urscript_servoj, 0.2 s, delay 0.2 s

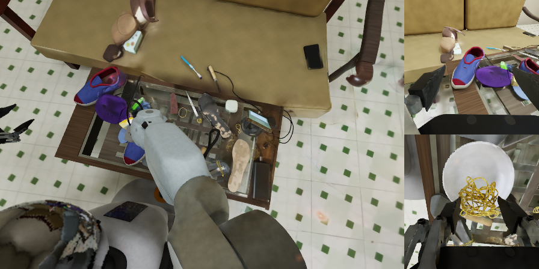R joints -79 -84 69 119 96 -35 -42, 297 -47 189, 0 -6 -100, 99 12 -1, 53. L joints 123 -55 -121 -120 -67 35 55, 294 456 330, 89 -36 -29, -36 -93 4, 92. Camera 201 -183 945, 24 5 -97, 23 -97 0
servoj([-1.3855, -1.4648, 1.2105, 2.0826, 1.6756, -0.6094, -0.7297]) # right
rq_move(108) # right
servoj([2.1508, -0.9640, -2.1050, -2.1003, -1.1753, 0.6111, 0.9552]) # left
rq_move(0) # left

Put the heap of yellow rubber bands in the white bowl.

servoj([-1.3838, -1.4850, 1.2493, 2.0739, 1.7127, -0.6098, -0.7152]) # right
rq_move(126) # right
